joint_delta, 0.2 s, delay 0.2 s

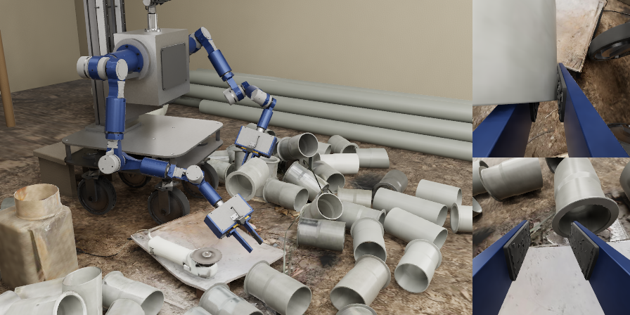R joints -90 78 79 -84 -25 36 64, 561 -380 137, 78 -22 -58, -42 -88 -23, 43. L joints -126 -95 149 -68 -58 71 39, 395 -15 245, -20 -55 -81, -98 6 20, 14. Camera 999 -1733 967, -33 88 -34, 94 35 0

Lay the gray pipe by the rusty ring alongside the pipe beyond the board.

L508495489491517511501486
